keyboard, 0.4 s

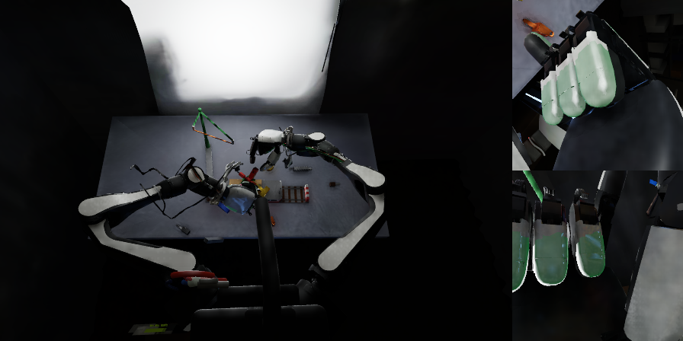R 27 1038 559, -61 28 -74, 76 -3 -65, 31, tips 30 95 69, 35 41 76, 15 70 -3, 30 67 -19, 44 66 -31. L -15 1036 442, 25 80 55, 84 10 -53, 34, tips 7 -105 86, 6 -45 89, 16 -80 19, 36 -79 13, 54 -79 7. Camera 1203, 2 89 46, 100 -2 0

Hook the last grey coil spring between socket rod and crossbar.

R> d58 f37 w19 i2 e14 l15 z8 thumb 0 1 0 index 0 -1 0 L> a64 r17 w33 q16 l8 z50 thumb -3 -19 0 index -2 16 2
